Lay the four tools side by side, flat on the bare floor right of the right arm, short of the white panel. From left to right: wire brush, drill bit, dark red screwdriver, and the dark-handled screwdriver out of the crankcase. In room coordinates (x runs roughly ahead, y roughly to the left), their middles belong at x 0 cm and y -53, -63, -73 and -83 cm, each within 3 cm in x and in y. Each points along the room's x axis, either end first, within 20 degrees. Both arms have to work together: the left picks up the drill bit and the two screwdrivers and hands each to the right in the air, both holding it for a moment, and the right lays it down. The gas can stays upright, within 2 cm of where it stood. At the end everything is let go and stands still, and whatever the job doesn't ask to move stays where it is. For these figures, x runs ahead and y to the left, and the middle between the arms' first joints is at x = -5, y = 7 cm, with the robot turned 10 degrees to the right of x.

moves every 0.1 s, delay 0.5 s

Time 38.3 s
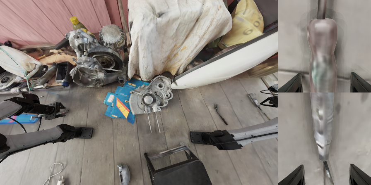C570 R715639277508600500599492514055 L349652267501600499472501596058

R499505499 L500500500500500500489
R499504499
R499504499
R500502499
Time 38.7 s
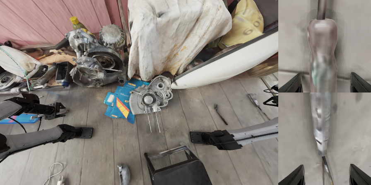C570 R716635277509600501599491514055 L349652267501600499472501596053

L500500500500500500465
L500500500500500500465
L500500500500500500475
L500499500500500500475
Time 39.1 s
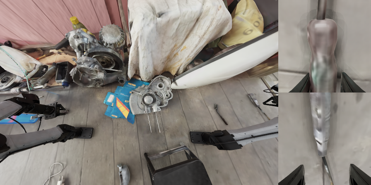C570 R715636277508600501599492514055 L349652267501600499472501596036

L500499500500500500475
hold
hold
hold
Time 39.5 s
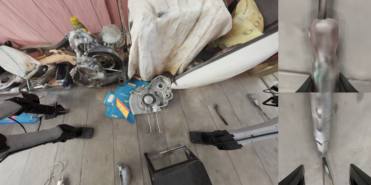C570 R715636277508600501599492514055 L349652267501600499472501596027

hold
R493498500 L503494500
R486495501501500502500 L507488499
R475490500502500504500 L511479500
R472477502505500502500 L513473502502500502490
R467465506507500501500 L515470507502502503490
R464460510508500500500 L515470510503502504490
R460463512508500501500 L516472514503503505490
R457467511508500502500 L519475514503504505490
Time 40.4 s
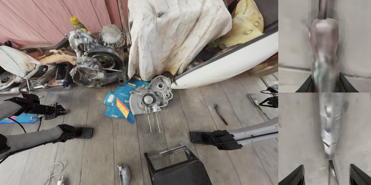C570 R712640276502600498599498514055 L351651266503600498472503596027

R457470509508500503500 L521478515502505504490
R457471509508500503500 L522479514502505505490
R456471509508500503500 L522481515502505505490
R456471509508500503500 L522481515502505505490
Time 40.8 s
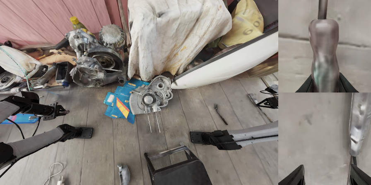C570 R702636275496600501599504514055 L359644265504600496477504597027

R455472508508500504500 L522482514502505505490
R454473506508500504500 L523482514503505506490
R452474506508500505500 L524483513504506506490
R452474506507500505500 L524483513504505506490
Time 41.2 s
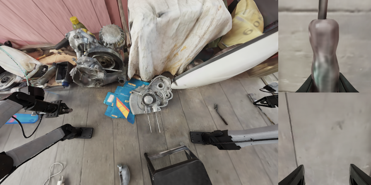C570 R689631276490599505599509514055 L368639268503600496488505599027

R452475505507500505500 L524483512504505505490
R452477505507500505500 L525483511505505505490
R452478504507500505500 L526484510506506505490
R451478504507500505500 L526484510507506504490
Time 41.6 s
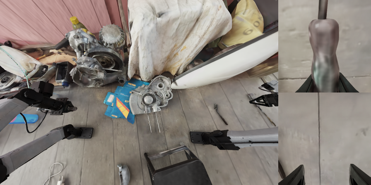C570 R676625278484598510598514515055 L378636271501600495500505600027

R451479503507500505500 L526483509508506504490
R451479502507500506500 L527482509509506504490
R451480502506500506500 L528482508509506503490
R451481502506500506500 L528482507510506503490
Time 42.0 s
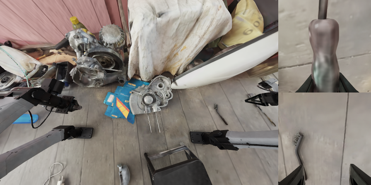C570 R662620279478597514597520516055 L388633273498600496513504599027

R451482501506500506500 L528483507510506502490
R451482500506500507500 L528483506510507502490
R450483500505500507500 L529483507511507501490
R450483499505500507500 L530483507511507501490
